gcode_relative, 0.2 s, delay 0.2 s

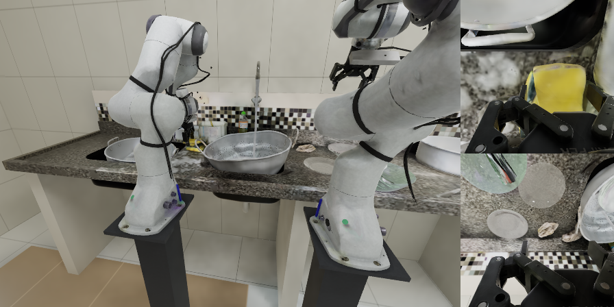R 345 -358 573, 46 1 -89, 0 100 1, 88. L 600 421 225, 19 -1 -98, 98 3 19, 88. Camera -538 -53 628, 91 17 -37, 18 -98 0

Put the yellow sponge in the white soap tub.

T2 G91 G1 X-0.2 Y0.1 Z0.5
